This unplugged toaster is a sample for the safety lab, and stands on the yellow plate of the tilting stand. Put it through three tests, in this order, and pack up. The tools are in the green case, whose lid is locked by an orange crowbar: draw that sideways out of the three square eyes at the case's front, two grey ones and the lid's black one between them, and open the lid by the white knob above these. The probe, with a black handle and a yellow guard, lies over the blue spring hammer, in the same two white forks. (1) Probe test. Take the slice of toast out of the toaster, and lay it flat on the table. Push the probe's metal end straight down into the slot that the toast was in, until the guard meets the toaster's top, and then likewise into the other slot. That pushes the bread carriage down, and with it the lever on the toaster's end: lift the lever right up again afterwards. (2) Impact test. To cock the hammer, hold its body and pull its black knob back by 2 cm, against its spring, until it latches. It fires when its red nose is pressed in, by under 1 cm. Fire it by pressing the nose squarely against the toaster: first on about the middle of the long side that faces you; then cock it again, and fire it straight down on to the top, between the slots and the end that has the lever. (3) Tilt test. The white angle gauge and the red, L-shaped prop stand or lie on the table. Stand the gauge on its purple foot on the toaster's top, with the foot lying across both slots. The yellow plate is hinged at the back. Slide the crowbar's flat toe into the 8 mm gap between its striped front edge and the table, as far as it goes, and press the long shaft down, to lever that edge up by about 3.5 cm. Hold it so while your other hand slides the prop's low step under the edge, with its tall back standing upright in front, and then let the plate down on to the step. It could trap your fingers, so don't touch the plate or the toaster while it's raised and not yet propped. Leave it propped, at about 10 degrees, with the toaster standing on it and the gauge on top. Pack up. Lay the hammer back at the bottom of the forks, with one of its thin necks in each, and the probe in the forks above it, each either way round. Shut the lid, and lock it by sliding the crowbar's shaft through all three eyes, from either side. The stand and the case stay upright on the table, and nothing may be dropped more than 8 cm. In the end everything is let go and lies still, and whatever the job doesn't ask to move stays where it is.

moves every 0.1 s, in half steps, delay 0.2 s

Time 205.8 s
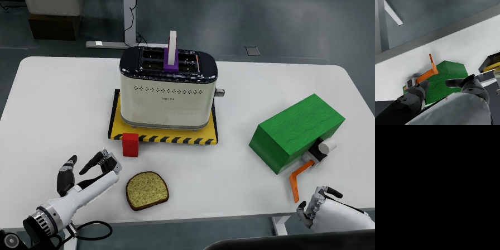C551 R590650324490566575405472513020e658608235 L469640342477518596597498524052e432592238

done
